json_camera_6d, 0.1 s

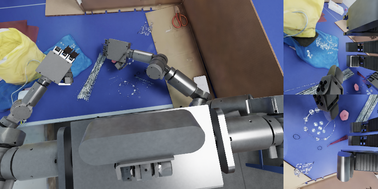R -134 -221 894, 8 -10 99, 71 70 1, 36, tips -59 -68 135, -67 -112 134, -42 -127 131, -5 -90 64. L -348 -145 778, -16 -3 99, 13 -99 0, 22, tips -57 92 119, -57 117 115, -34 140 123, -11 105 32. Camera 910, 0 -17 -99
{"right": {"position": [-0.134, -0.221, 0.894], "rotation": [0.695, -0.708, -0.124, 0.715, 0.700, 0.009], "gripper": 0.036, "thumb": [-0.059, -0.068, 0.135], "index": [-0.067, -0.112, 0.134], "middle": [-0.042, -0.127, 0.131], "ring": [-0.005, -0.090, 0.064]}, "left": {"position": [-0.348, -0.145, 0.778], "rotation": [-0.978, -0.132, -0.159, 0.134, -0.991, -0.004], "gripper": 0.022, "thumb": [-0.057, 0.092, 0.119], "index": [-0.057, 0.117, 0.115], "middle": [-0.034, 0.140, 0.123], "ring": [-0.011, 0.105, 0.032]}}

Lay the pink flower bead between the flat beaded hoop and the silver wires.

{"right": {"position": [-0.121, -0.223, 0.890], "rotation": [0.705, -0.697, -0.126, 0.704, 0.710, 0.006], "gripper": 0.038, "thumb": [-0.059, -0.068, 0.135], "index": [-0.067, -0.111, 0.133], "middle": [-0.042, -0.126, 0.130], "ring": [-0.005, -0.090, 0.064]}, "left": {"position": [-0.348, -0.145, 0.778], "rotation": [-0.978, -0.132, -0.159, 0.134, -0.991, -0.004], "gripper": 0.023, "thumb": [-0.057, 0.092, 0.118], "index": [-0.057, 0.117, 0.114], "middle": [-0.033, 0.140, 0.123], "ring": [-0.011, 0.105, 0.032]}}
